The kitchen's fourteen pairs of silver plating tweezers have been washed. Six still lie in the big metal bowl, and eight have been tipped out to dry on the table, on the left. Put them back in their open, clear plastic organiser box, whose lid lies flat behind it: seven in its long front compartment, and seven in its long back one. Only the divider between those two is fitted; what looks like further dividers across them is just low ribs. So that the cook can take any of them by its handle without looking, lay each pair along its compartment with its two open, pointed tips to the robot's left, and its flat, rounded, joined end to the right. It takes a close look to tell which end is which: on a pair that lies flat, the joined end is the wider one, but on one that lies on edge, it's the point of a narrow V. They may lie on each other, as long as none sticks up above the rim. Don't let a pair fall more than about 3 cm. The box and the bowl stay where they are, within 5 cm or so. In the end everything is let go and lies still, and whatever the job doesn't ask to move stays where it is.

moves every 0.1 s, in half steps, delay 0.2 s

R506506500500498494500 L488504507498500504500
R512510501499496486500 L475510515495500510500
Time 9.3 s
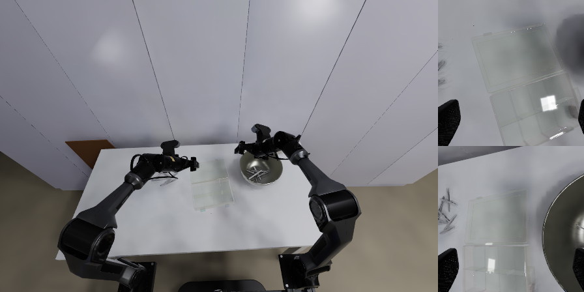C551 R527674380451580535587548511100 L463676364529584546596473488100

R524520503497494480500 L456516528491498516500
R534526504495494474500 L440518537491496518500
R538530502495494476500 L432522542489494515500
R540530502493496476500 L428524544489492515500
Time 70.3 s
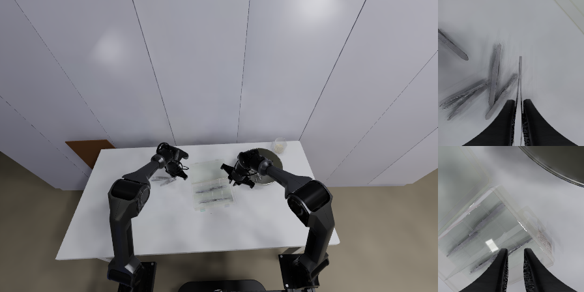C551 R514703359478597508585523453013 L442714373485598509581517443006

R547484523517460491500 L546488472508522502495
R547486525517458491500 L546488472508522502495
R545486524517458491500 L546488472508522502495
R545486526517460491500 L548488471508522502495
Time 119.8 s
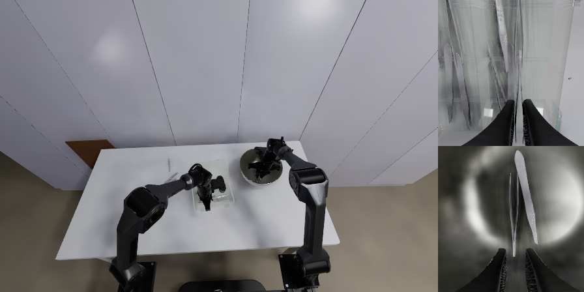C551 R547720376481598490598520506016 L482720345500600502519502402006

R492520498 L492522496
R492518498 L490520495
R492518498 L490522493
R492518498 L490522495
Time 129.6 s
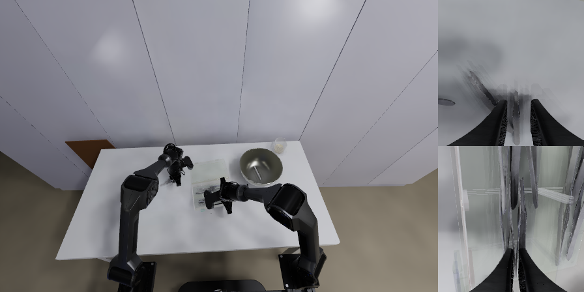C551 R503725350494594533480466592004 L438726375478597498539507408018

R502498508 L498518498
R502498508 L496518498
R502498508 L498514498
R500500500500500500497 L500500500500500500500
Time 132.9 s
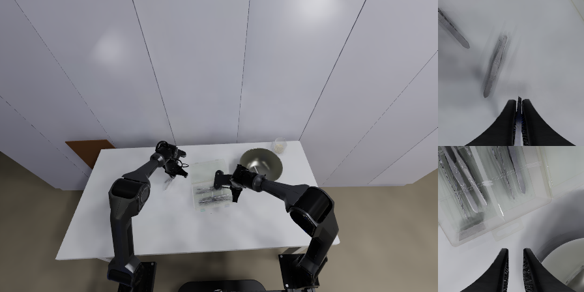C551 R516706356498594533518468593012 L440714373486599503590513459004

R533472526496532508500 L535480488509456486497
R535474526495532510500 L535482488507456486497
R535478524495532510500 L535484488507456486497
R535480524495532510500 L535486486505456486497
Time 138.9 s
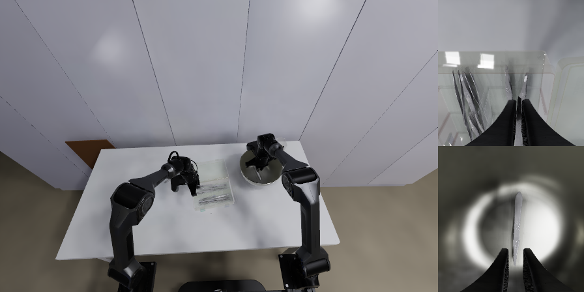C551 R548717385501600500595499531012 L473716359523597500483504598004

R500508502496504498509 L502510502
R500514502494506498505 L502516502
R502514500494504498500 L500516502
R502516500496504498500 L500520500
R502518500496506500500 L500520502
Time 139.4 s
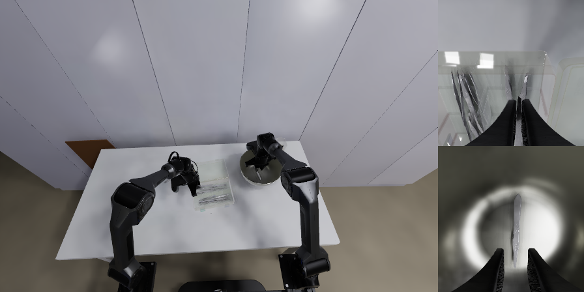C551 R548718386501600498595499530020 L473717359523597500483504598004

R502520502498508500500 L500522502
R502518502498506498500 L500522500
R500518500 L500522500
R500516502498502498500 L500520500
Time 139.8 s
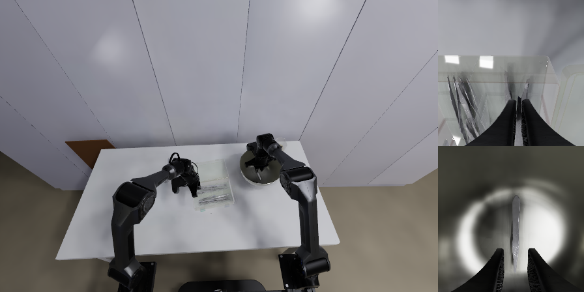C551 R548720386502600496596500527020 L473720359524597500482504598004

R500516500 L500522502
R500516500 L500522502
R500516500498500500500 L500522502
R500518500 L500516500
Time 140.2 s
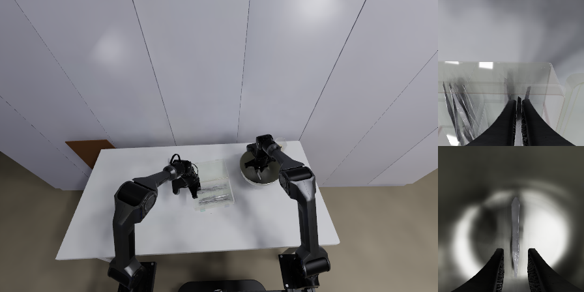C551 R548722386502600494597500526020 L473722359524597500482504598004

R500520500496500498500 L500510500
R500518502 L500506500
R500518502 L500504500
R500518498 L500504500
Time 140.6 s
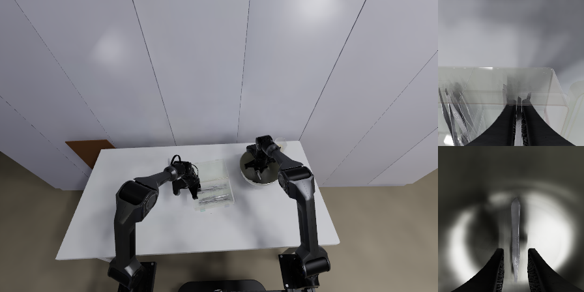C551 R548725386502600493597500526020 L473724359524597500482504598004

R500516500 L500504500
R500518500
R500520498
R500522498
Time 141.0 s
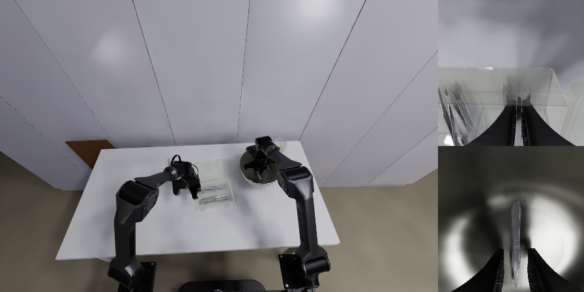C551 R548726385503600492597500526020 L473724359524597500482504598004

R500522498
R500518498
R500516498
R500500500
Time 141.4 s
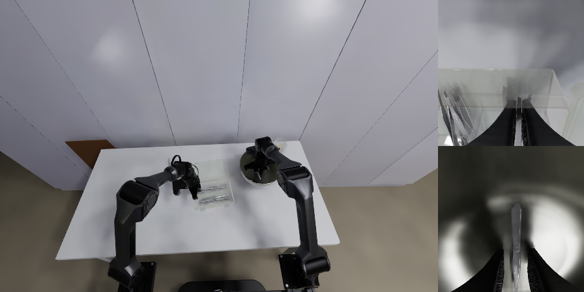C551 R548728385503600491597500526020 L473725359523597500483504598004

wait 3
R500502502502500500480 L500500500500500500514
R500502502500500500480 L500500500500500500507
R500502500500500500494
R500502500500500500495
R500502502500500500495
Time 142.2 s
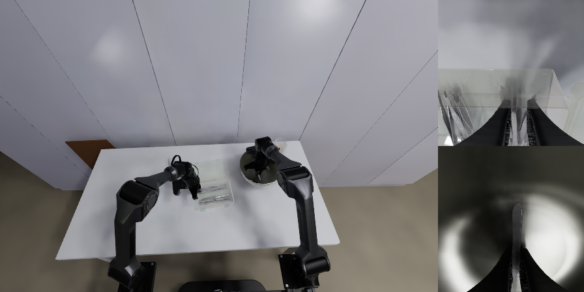C551 R548728385503600491597500526006 L473725359523597500483504598011

R500502500500500500495
hold
R500494502 L500488500
R500488502504500500495 L500476500
R500474502506500500495 L500454500
R500460502508500502495 L500432502
R500454500508510502495 L500434504506514502500
R498454500510518503495 L496448506510526505500
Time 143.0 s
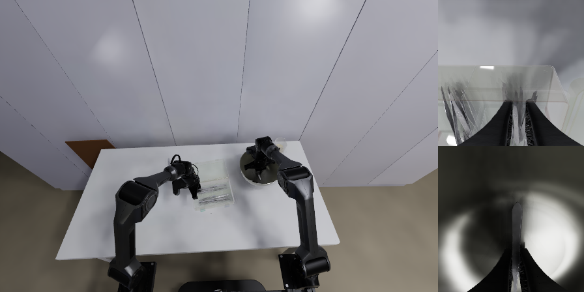C551 R548726385502600492597500526006 L473722359524597500483505598010

R496454498510528503495 L488462507514538507500
R494452496510532503495 L481466511516546507500
R488448495510534505495 L477466515516548507500
R482448495510534505495 L473468517516548509500
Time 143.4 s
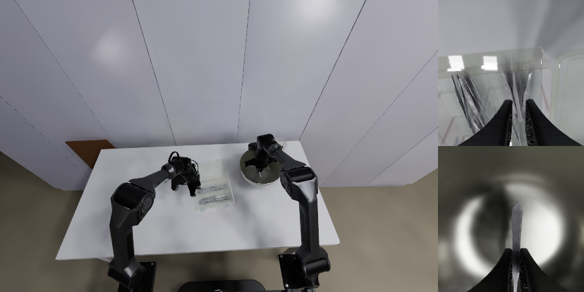C551 R549719385501600497599499515006 L473716359523597500496501600010

R476450493510532507495 L469470520515546511500
R471452488510530507495 L467472520515544511500
R465456484508528506495 L465474522513544511500
R461458484508528506495 L465476522513544511500
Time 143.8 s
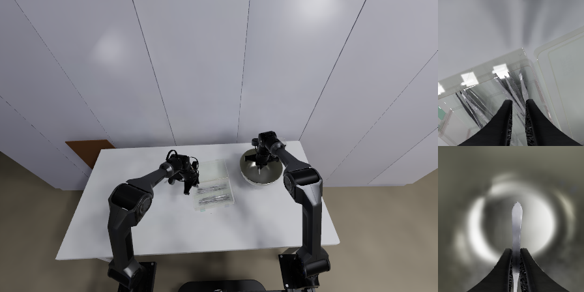C551 R547711385499600502600501496006 L470713361520598501523494597010

R459462484508526508495 L465476522511544511500
R457466484506526508495 L465478520511544511500
R453470483506524508495 L465480520511544513500
R451474483506524508495 L463482520511546513500
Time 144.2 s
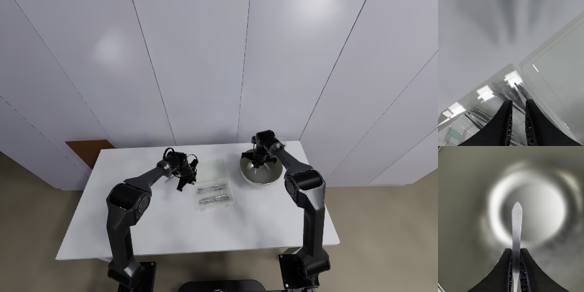C551 R542705383497600505598504480006 L466712363516599502546490588010

R451478481504524508495 L463484522509546513500
R449480481504524508495 L463486522509544513500
R449482481502524508495 L463488520507544512500
R447484481502524508495 L463492520507544514500
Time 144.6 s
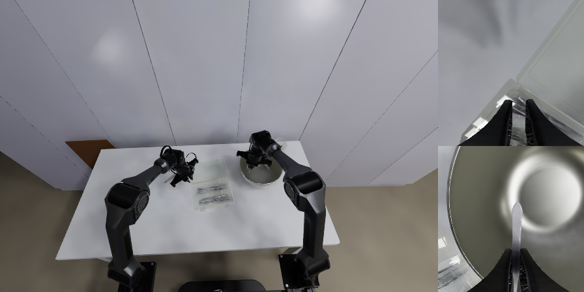C551 R535702380495600508594507466006 L461710366512599504567489573010

R447488481502524508495 L463494520505544514500
R447488481502524508495 L463494520505544514500
R449492481500522508495 L463494518505544514500
R449494481500522508495 L461494518505544514500
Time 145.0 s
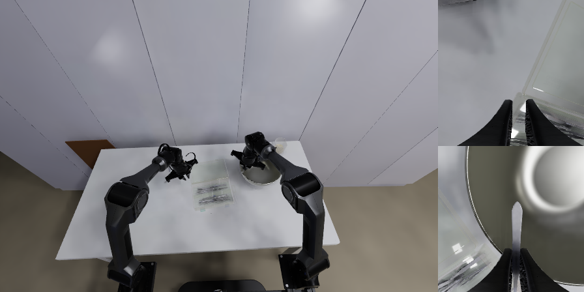C551 R528700377493599508588510453006 L457710368508600505583491554010

R447496481500524506495 L461496520503544514500
R447498481500524506495 L463496520503544514500
R447502483498524506495 L463496520501544514500
R447506485498524506495 L463496520501544514500
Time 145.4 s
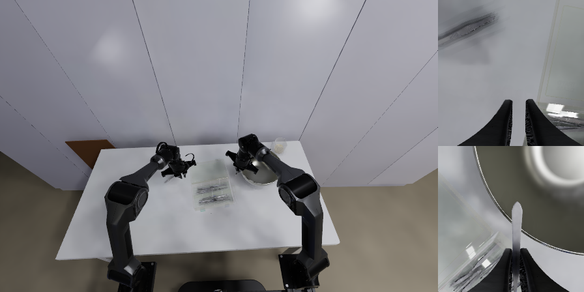C551 R520700374491599508580512442006 L452710371504600505595495532010

R447510485496524506495 L461496520501544512500
R447514483496524506495 L461498518501544512500
R449516483496524506495 L461498518501544514500
R449518483494524506495 L463498518499544514500
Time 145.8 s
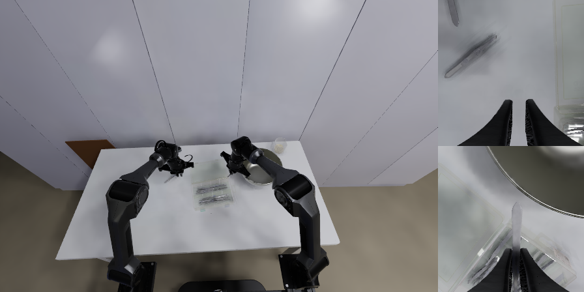C551 R513701371490599507571512431006 L448711373500600505600500507010

R449520485494524504495 L463500520499544514500
R449522485494524504495 L463502518497544514500
R453526483494526502495 L463502518497544514500
R455530482492526502495 L463504518497544514500
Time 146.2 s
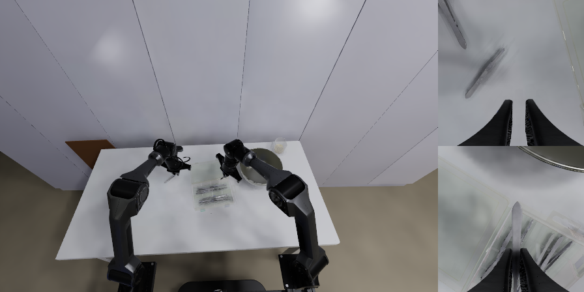C551 R506704369489599506560511421006 L444712376496600505598505482010

R459532484492526502495 L465506516495542512500
R465530486494524502495 L467504514495538512500
R472524491496520502495 L471502510495530510500
R476522495496518502495 L477502509496528508500
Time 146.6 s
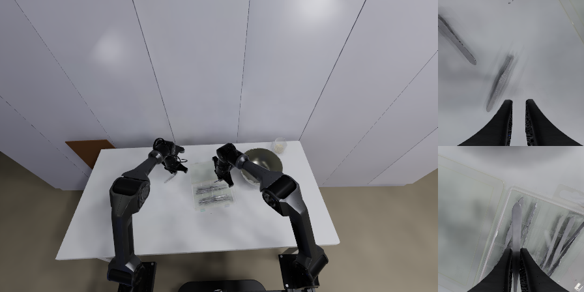C551 R500709366490599503548507412006 L440714378492600505590509458010

R480518497496518500495 L479502509498528508500
R482518495496518500495 L482502507498526508500
R486516493496514500495 L482500507498522508500
R488516495496514500495 L484498507498522508500
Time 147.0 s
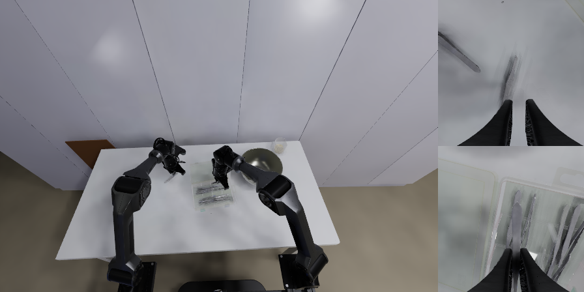C551 R497712365490600501537505407006 L438716379490599503582510443010

R488516495496516500495 L486500505496526508500
R490514495496514500495 L486498505496522508500
R490510495498510500495 L488496503498516506500
R490506495 L488494503500508504500
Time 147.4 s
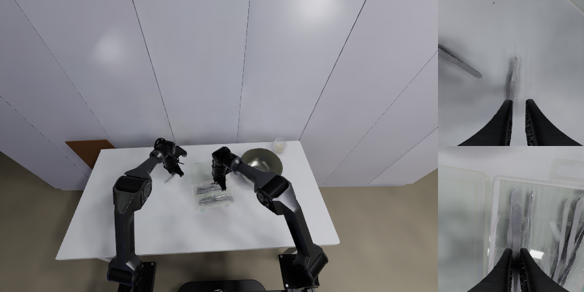C551 R496715365491600500529503404006 L437718380488599503573511433010

R492502498 L488492503
R492502498 L490492503
R492502498 L490492503
R492502498 L490492503
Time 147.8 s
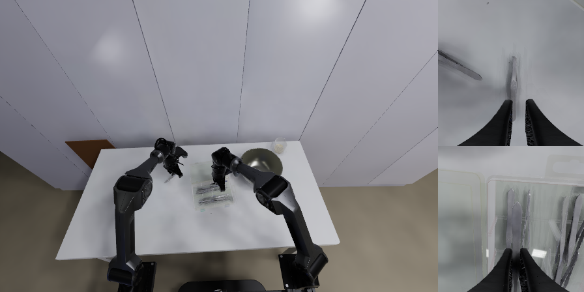C551 R496715365491600500525502403006 L437718380487599502569511429010

R492502496 L490492503
R494502496 L490492503
R496502498 L492492504
L494494504
L496496502
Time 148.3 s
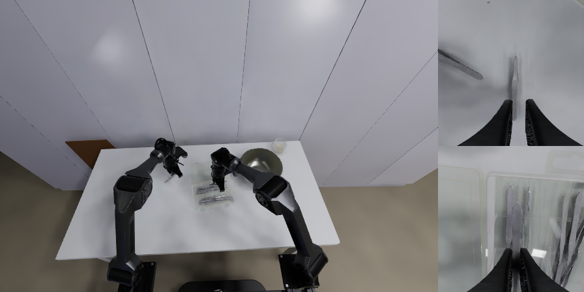C551 R495716365491600500525502403006 L436718380487599503569511429010

L496498502
hold
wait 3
R500506500 L500504500496502502516
R500512500498502498495 L500510500494502502516
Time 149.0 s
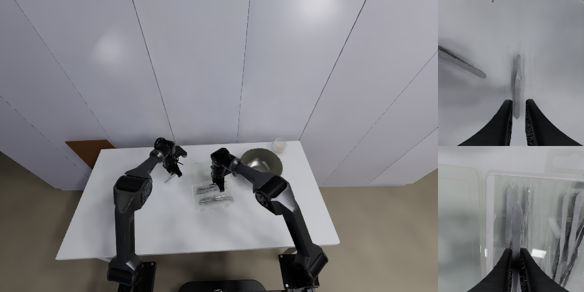C551 R495716364491600500526502403006 L436717380486599503569512429010

R500516500 L500516500492502502508
R500516500496502496495 L500520500492504502500
R500514500 L500522500494504502500
R502512500496500498495 L500518500496504502500
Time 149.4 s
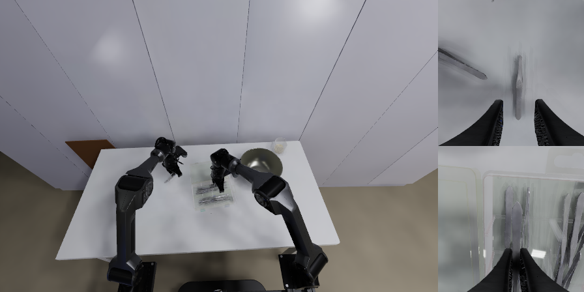C551 R495718365492600499525501403006 L436718381485599501568510428025

R504514498 L500518498
R504514498496500498495 L500518498496502502500
R504512500 L500516500
R504514500 L500518500
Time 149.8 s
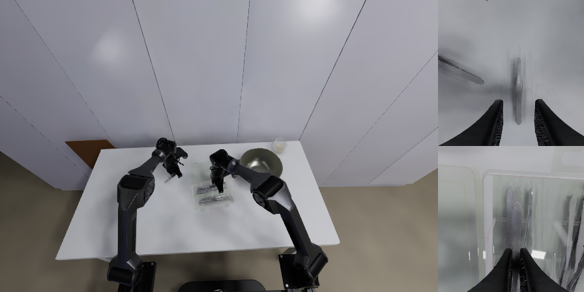C551 R495720365493600498524500403006 L435721381484599498567509426025

R504514500 L498516498496500500500
R504512500 L500514498
R506516500 L498514500
R506518500 L500516498
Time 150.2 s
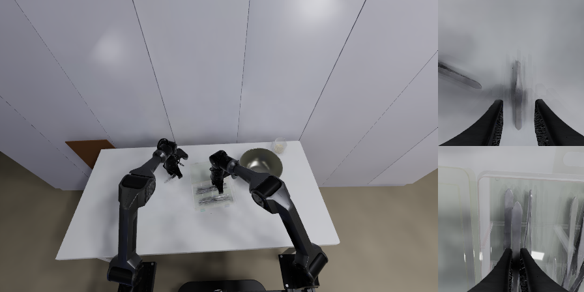C551 R495722365494600497524499403006 L435723381484599497567509426025

R506520498 L500514498
R506514498 L500516500
R506508498 L500518498
R508506498 L498520498
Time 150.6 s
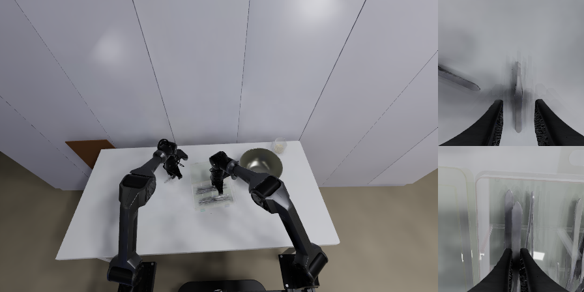C551 R495724365493600497524499403006 L435724380484599496567508426025

R506504498 L498522498
R506504498 L498524496
R506504498 L498524496
R508504498 L498524496
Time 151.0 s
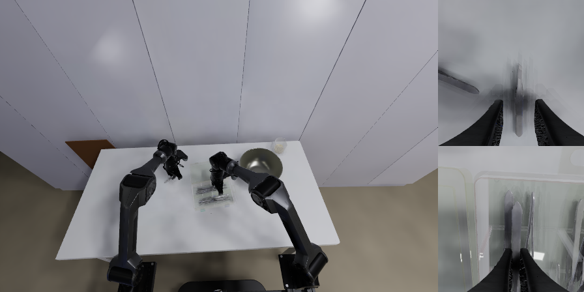C551 R495724365494600497524499403006 L434726380484599496567508426025

R506504498 L498522496
R506504498 L500518496
R504504498 L500516498
R500500500 L500500500
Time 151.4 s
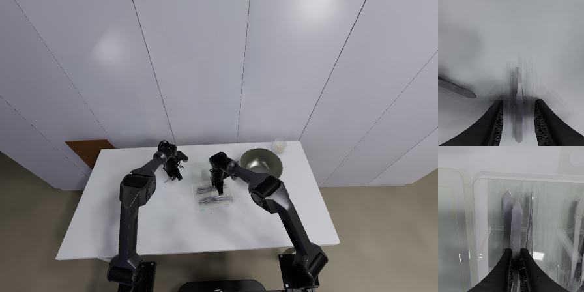C551 R495725364494600497524499403006 L434728380484599496567508426025

hold
hold
hold
hold
hold
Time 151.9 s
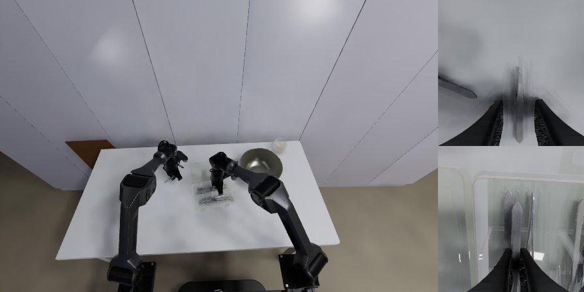C551 R494725365494600497524499403006 L434728380484599496567508426025

hold
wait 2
R502500498500500500514 L500502500500500500475
R502500500500500500507 L500502500500500500475
L500502500500500500489
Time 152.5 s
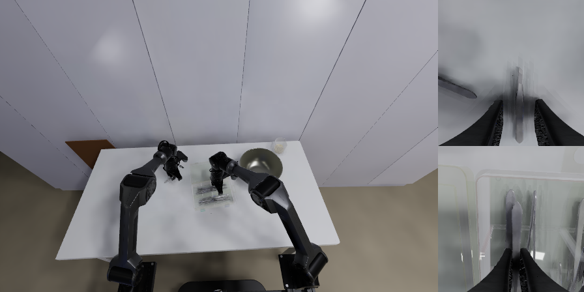C551 R494725365493600497524499403007 L434728380484599496567508426018

L500500500500500500495
L500500500500500500495
L500500498500500500495
hold
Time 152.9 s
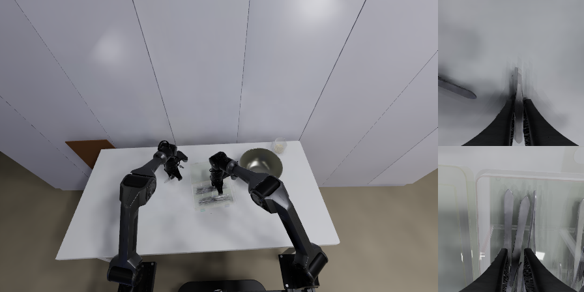C551 R494725365493600497524499403013 L434728380484599496567508426006

R500488498 L500494498
R500476498502500500500 L500486498
R500454498504500504500 L500472498504500500495
R500434500508502506500 L500458500508500498495
R508434500510498507500 L502456500510488497495
R516442501508492504500 L504462496510474495495
R530452506508490502500 L511470491508460494495
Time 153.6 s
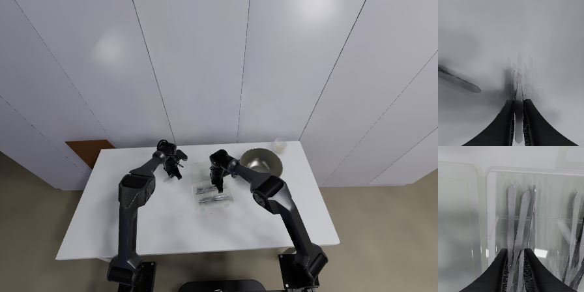C551 R494718365491600500524502403013 L434725381484599498567509426006

R543454514508490500500 L519472487508452492495
R553456519508490500500 L527472485509450490495
R557458523508490498500 L531474486509450490495
R559462523508492498500 L537476484507452488495
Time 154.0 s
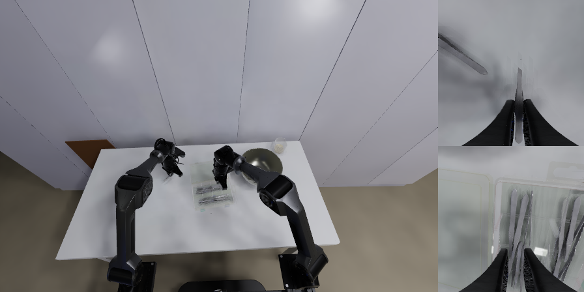C551 R498711366489599503528506404013 L434720380486599500580511441006

R561464521508492498500 L541478482505454488495
R565466522508492496500 L541480482505454488495
R565466524508492496500 L541482482505454488495
R567468524508492496500 L541484482505452488495
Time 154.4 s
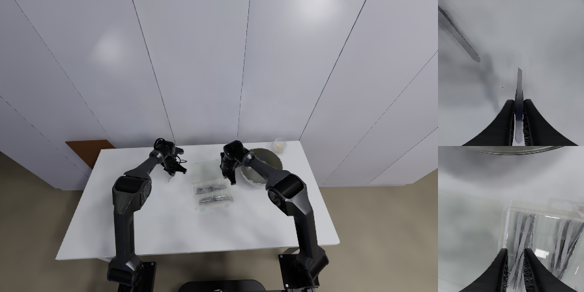C551 R507705370488599506531509405013 L438717378490599500593510464006

R567470524508492494500 L541484482503452488495
R569470522508492494500 L541484482503452490495
R569472522508492494500 L541484480503454490495
R569474522508494492500 L541484480501454488495
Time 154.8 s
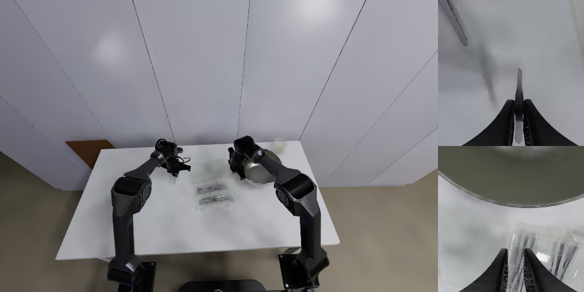C551 R517700374488599509534513407013 L443715375494600500599506489006

R569476522508494492500 L541486480501454488495
R569476520508494492500 L541486482501452488495
R571476520508494492500 L541488480501452488495
R571478522508494492500 L541488480499454488495
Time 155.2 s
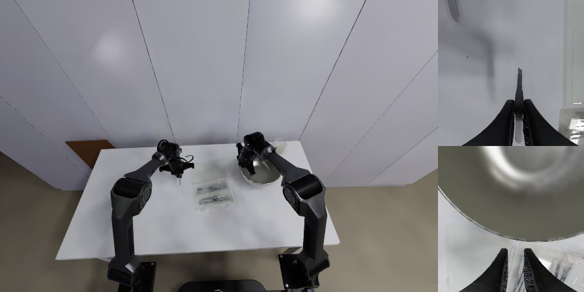C551 R527697378489599513536516408013 L448714373498600499599502515006

R571480524506494492500 L541488480499454488495
R571484524506494492500 L541488480497454490495
R571486524506494492500 L541488480497454490495
R565488522507492490500 L541490480497454490495
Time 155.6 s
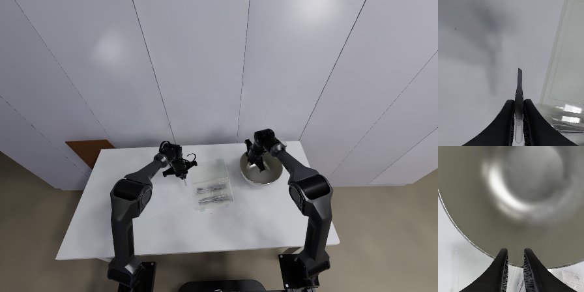C551 R537694381491598515538518409013 L454713370502600499592498539006

R557492521507490490500 L541490480497454488495
R541498516504490492500 L541492480495454488495
R531504514502490492500 L541492478495454488495
R520506509500490492500 L541492478493454490495
